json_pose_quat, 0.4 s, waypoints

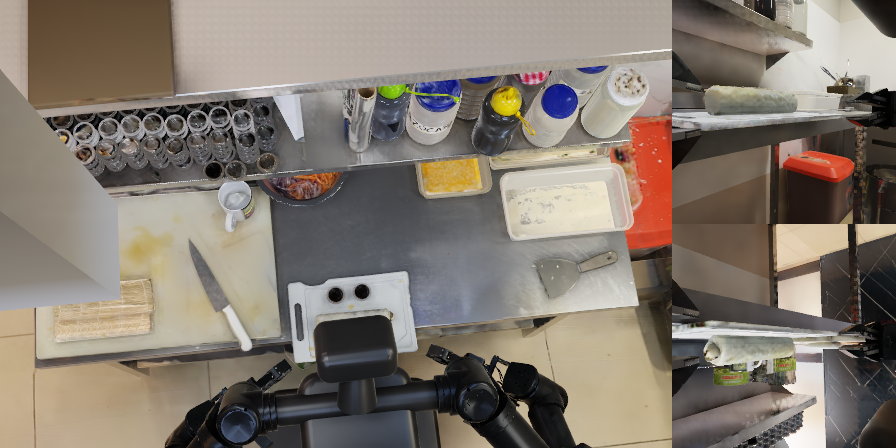R 126 -213 16, 50 86 -3, 4 2 100, 29. L 124 156 19, 55 -83 -4, -4 2 -100, 29. Camera -97 50 2076, 27 -3 -96, -10 -99 0
{"right": {"position": [0.126, -0.213, 0.016], "rotation": [0.174, 0.197, 0.692, 0.673], "gripper": 0.029}, "left": {"position": [0.124, 0.156, 0.019], "rotation": [0.195, -0.214, 0.687, -0.666], "gripper": 0.029}}

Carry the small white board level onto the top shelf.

{"right": {"position": [0.130, -0.211, 0.002], "rotation": [0.181, 0.183, 0.684, 0.683], "gripper": 0.030}, "left": {"position": [0.128, 0.155, 0.005], "rotation": [0.187, -0.186, 0.682, -0.682], "gripper": 0.030}}
